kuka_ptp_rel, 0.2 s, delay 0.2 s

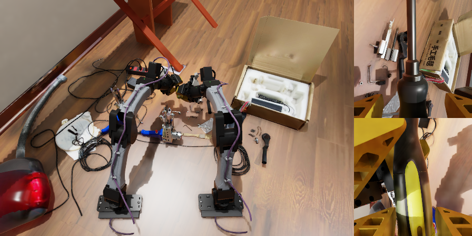R joints 6 120 104 -39 -49 34, 492 -55 201, 30 79 -54, -4 -55 -83, 33. L joints -18 135 126 -33 33 -53, 559 -42 198, 42 -71 -56, 12 -56 82, 53. Camera -180 -48 981, 56 1 -83, -1 -100 -2

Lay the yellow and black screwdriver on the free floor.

R: GRIP(0.0)
L: GRIP(51.9)
